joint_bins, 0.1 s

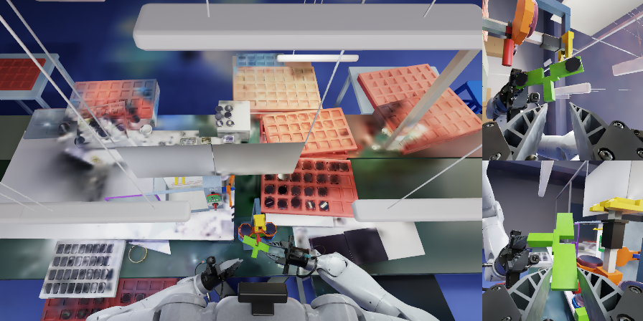R joints -111 -20 62 -119 44 -34 33, 235 -48 258, 24 97 7, 97 -24 4, 26. L joints 105 -29 -34 -110 -112 12 -70, 181 51 271, 39 -77 50, -4 53 85, 25. Camera 30 56 1284, 49 0 -87, 1 -100 1

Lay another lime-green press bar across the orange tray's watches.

142 135 133 123 132 155 137 0 122 138 120 129 137 118 126 80
